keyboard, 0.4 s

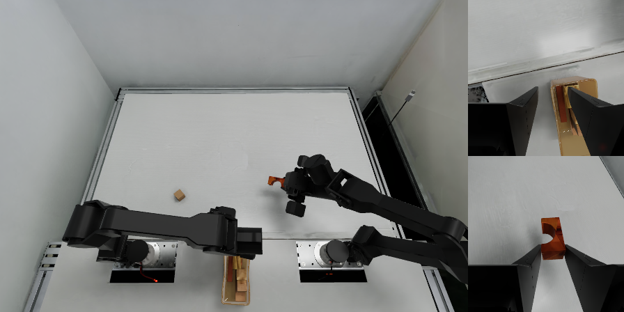R 172 727 319, -53 74 42, 29 -31 91, 26. L -30 720 133, 6 98 16, 98 -2 -21, 39. Camera 828, 0 86 51, 100 0 0

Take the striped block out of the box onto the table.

R> d47 f52 w74 k4 e18 j21 x26 L> d27 f11 s28 i2 q6 l2
